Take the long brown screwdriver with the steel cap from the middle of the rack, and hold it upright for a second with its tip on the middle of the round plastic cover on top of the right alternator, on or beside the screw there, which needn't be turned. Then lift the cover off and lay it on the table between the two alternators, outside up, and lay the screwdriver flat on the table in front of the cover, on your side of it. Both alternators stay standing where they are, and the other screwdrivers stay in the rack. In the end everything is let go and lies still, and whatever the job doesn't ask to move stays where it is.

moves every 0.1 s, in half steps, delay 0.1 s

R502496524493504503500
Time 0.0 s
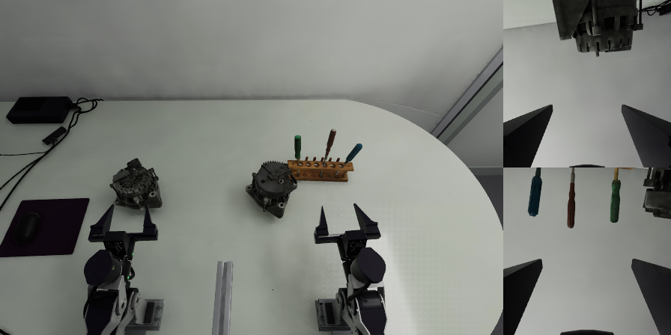C555 R555668336494504600401509494088 L410667336492499600401487492088

R505490551488508503500
R505494568479508505500
R506492573476508505500
R508488575476510505500
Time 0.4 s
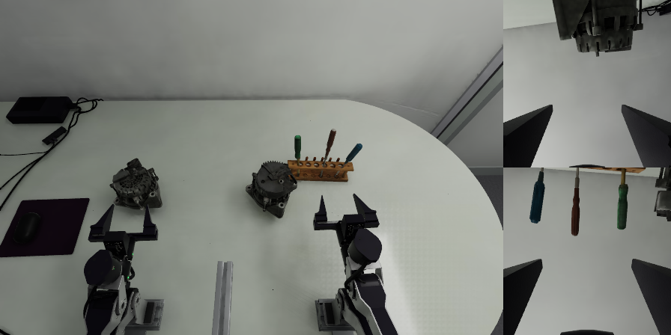C555 R556667345499513599400507498088 L410667336492499600401487492088

R505488548488506503500
R504486550490506503493
R507486562486508505493
R507484576484510506500
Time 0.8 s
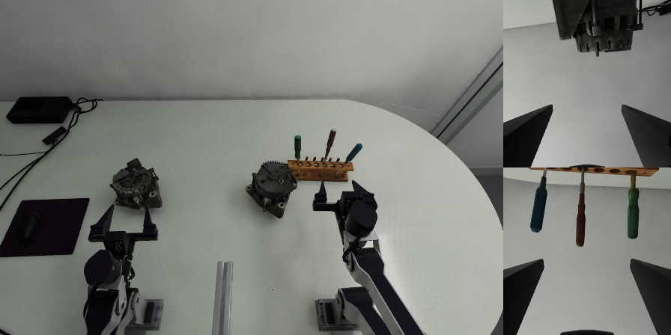C555 R557665356504524597400505502083 L410667336492499600401487492088

R506484553489508505500
R506486553489506505486
R508486565486508505486
R509484576485510504493
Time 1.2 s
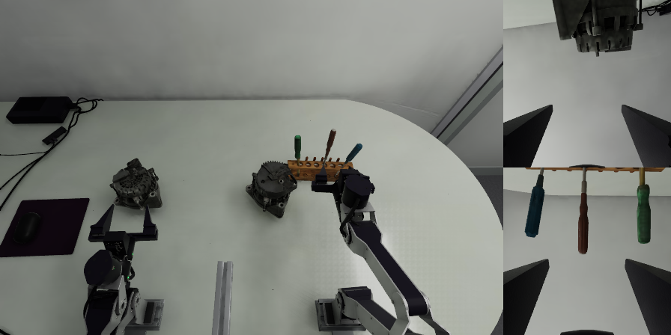C555 R558663368507533594400503506072 L410667336492499600401487492088

R507484552492506501500
R508490547495504504491
R511498550493506503491
R511502550493506503495
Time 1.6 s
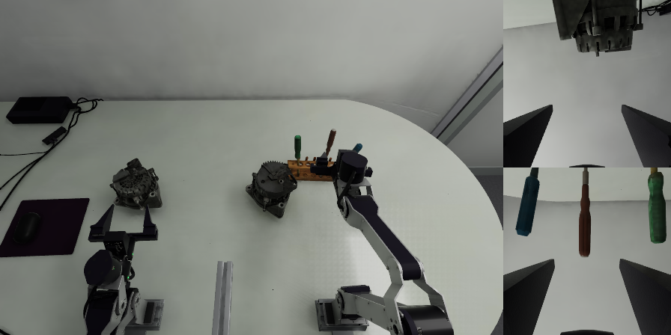C555 R559662378510540591401503510062 L410667336492499600401487492088

R508498540496504502500
R508498530498504503500
R507502525
R508504520
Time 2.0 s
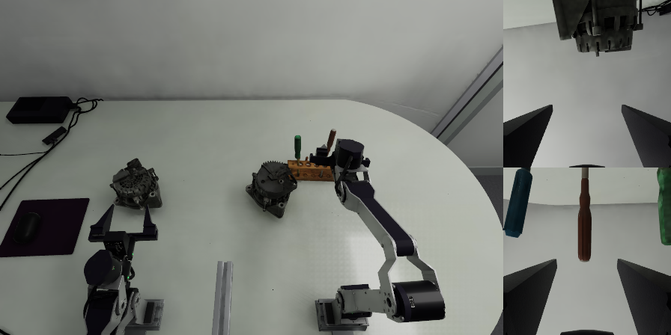C555 R559662385511543590401503511059 L410667336492499600401487492088

R509504519
R507502517
R507502517
R506504516499502502500
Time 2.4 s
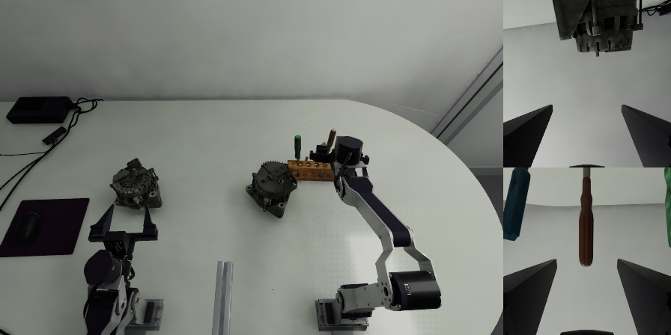C555 R560664389512543589401503512059 L410667336492499600401487492088

R505502514
R504498508
R505500504
R504500501
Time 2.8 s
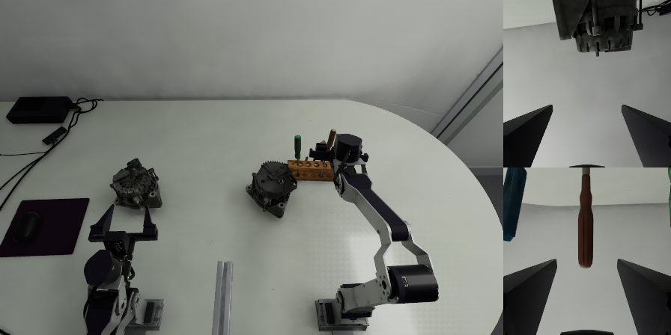C555 R560664390512543589401503512059 L410667336492499600401487492088

R506500502
R506500502
R504500501
hold
hold
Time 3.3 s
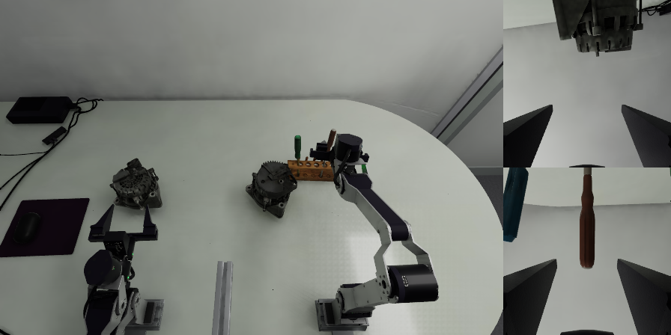C555 R561664391512544589401502513059 L410667336492499600401487492088

R503504510
R504508518
R506516529
R506516536
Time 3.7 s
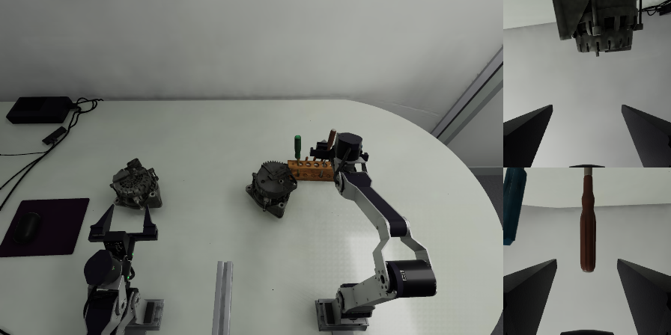C555 R561665393512544589401502513059 L410667336492499600401487492088

R507518542
R507518542
R505516533
R506512526
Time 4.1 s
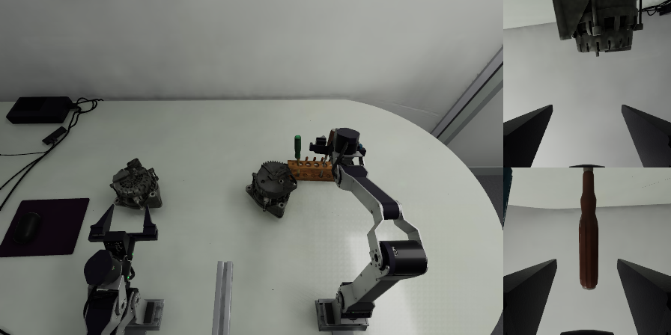C555 R562669400512544589401501513059 L410667336492499600401487492088

R502504514501500498460
R501500506501500498460
R499498502501500498460
R499498502501500498476
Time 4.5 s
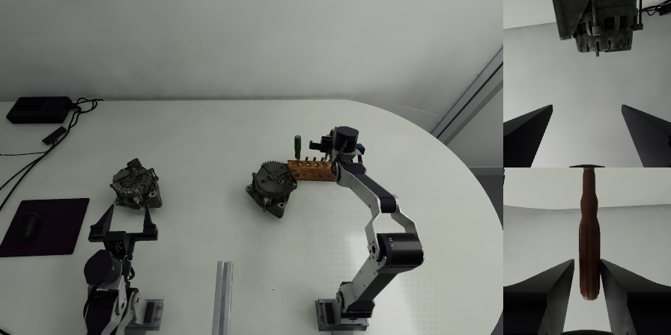C555 R563670403512544589401501513020 L410667336492499600401487492088

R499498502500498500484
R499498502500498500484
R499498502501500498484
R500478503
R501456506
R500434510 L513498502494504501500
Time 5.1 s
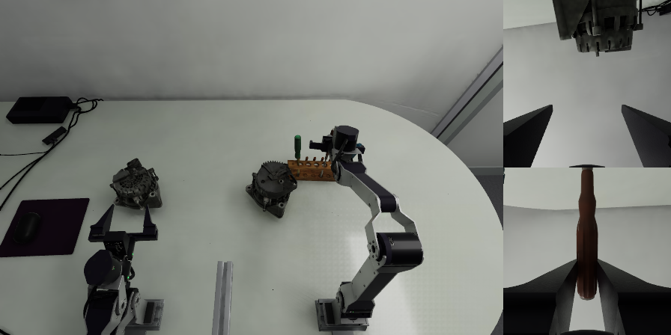C555 R563670403512545588401502513017 L410667336492499600401487492088

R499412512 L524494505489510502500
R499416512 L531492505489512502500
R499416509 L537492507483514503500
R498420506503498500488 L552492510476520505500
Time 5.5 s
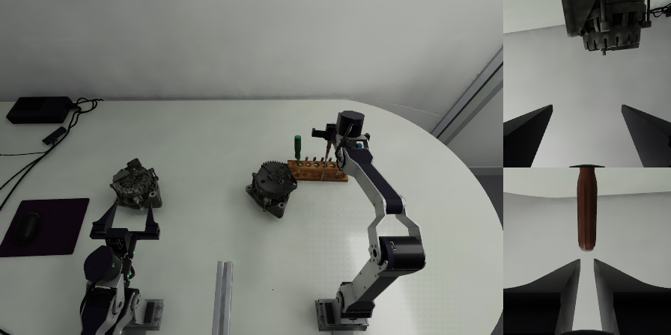C555 R563657405512545589401502513006 L414666336497504600401486497088

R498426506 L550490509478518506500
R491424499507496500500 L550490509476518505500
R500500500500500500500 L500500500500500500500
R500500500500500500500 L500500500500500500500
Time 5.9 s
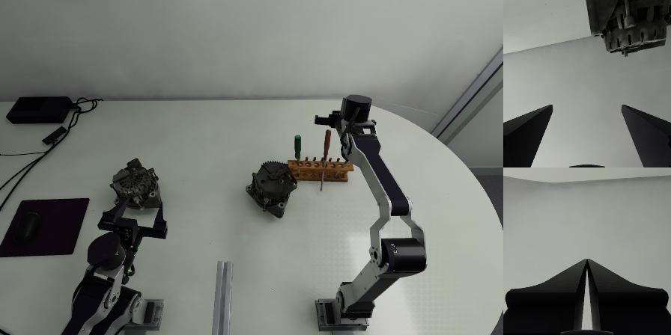C555 R562644406511542590401501512000 L421663338506515599402483509088

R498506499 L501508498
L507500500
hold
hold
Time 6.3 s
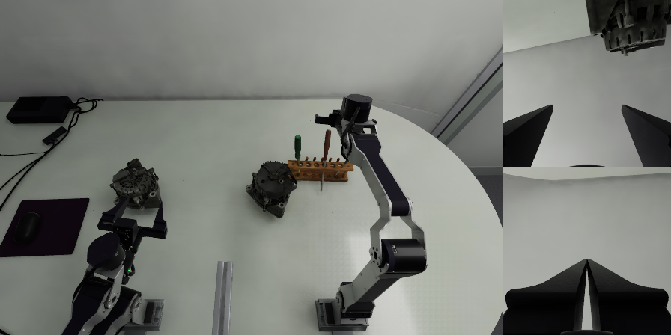C555 R562644406511542590401502512000 L421664338506516599402483509088

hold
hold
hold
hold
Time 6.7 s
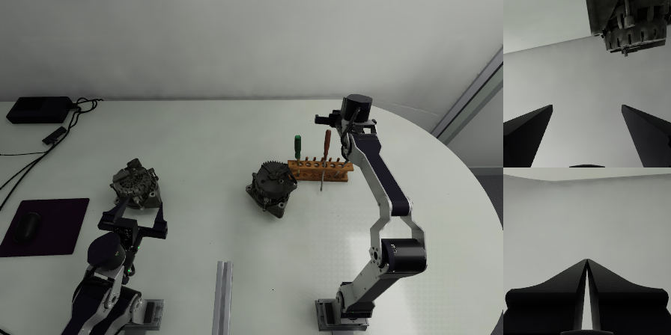C555 R562645406511543590401502512000 L421664338506516598402483509088

R500512500493502500540
R500524500484502501540
R500540503476504502540
R502550504470504503526
R501554506466506503513
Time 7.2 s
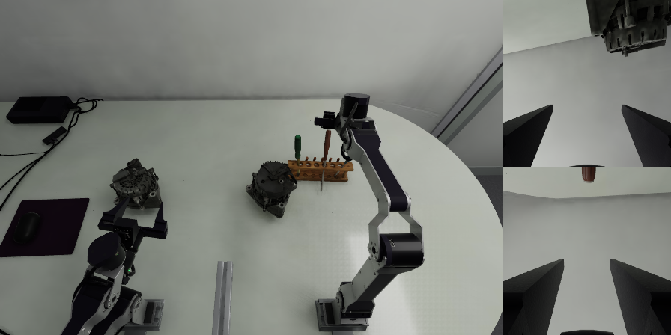C555 R563650406512554583401503513050 L421664338506516598402483509088

R501552506466506503500
R500550507466506503500
R500552507466506503500
R499552509466504503500
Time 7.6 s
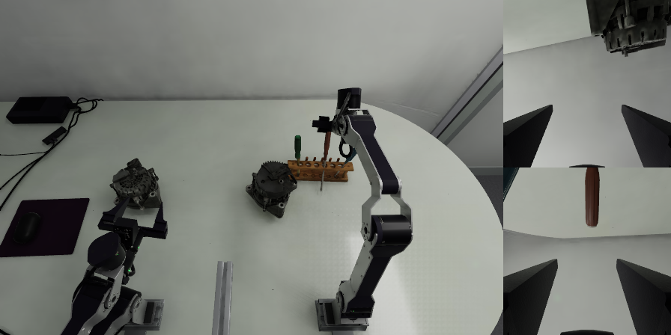C555 R563662406514573566401505516058 L421664338506516598402483509088

R499548509470504503500
R499528509483504503500
R500522510486502502500
R499524509483502503500
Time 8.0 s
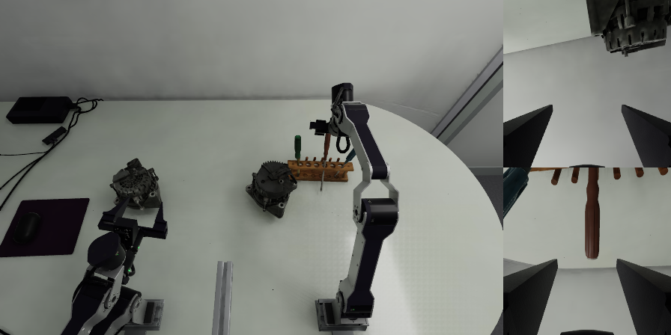C555 R563671406515585551402507516058 L421664338506516598402483509088

R500522510486502502500
R499522509489502502500
R498514506492502501500
R498510506493502503500
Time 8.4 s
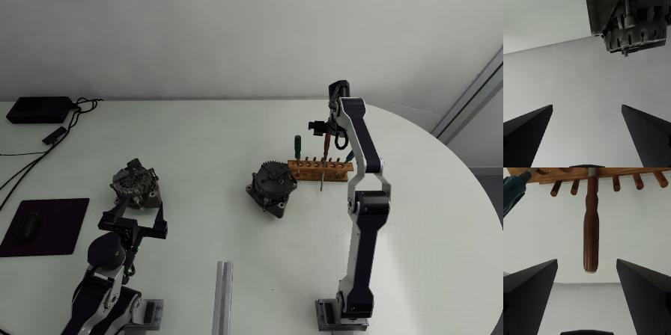C555 R563675407515589542402508516058 L421664338506516598402483509088

R499512504493502503500
R498514506492500501500
R498516506490500503500
R500510507
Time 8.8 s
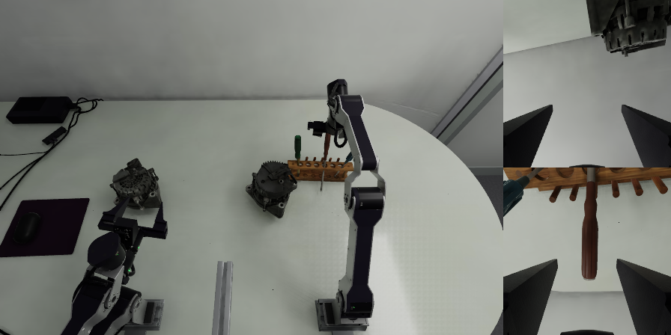C555 R563677408514592537402509516058 L421664338506516598402483509088

R502504504
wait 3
R504508505
R505518511
R505524514
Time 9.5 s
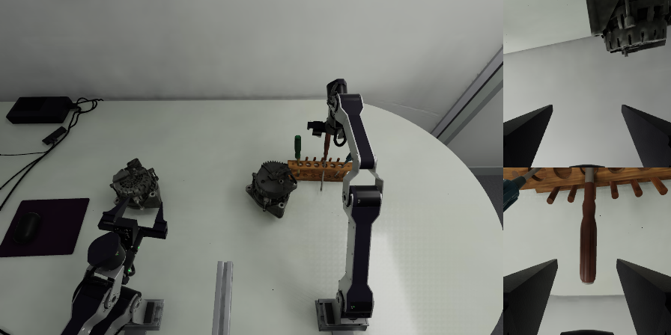C555 R563678409513593536402508516058 L421664338506516598402483509088

R506528512
R505522511
R503516510
R503512507
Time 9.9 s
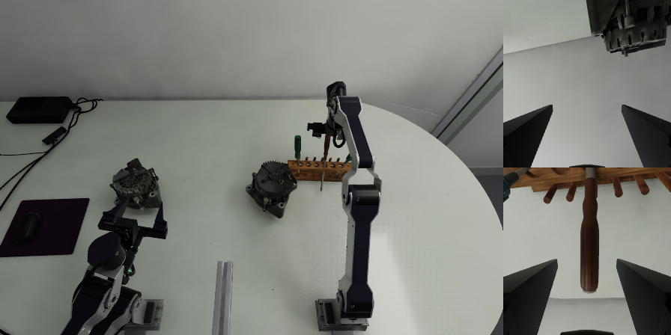C555 R564683411513593535402508516058 L421664338506516598402483509088

R503512507
R504512508
R504514508
R503514507
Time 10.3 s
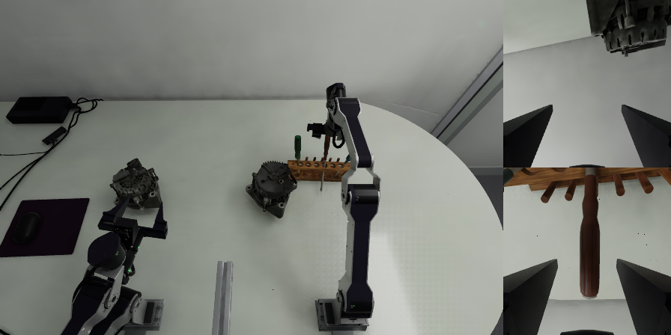C555 R564685412513593535402508516058 L421664338506516598402483509088

R501508506500500500460
R500502503500500500460
R502500501501500498460
R502500501501500498476
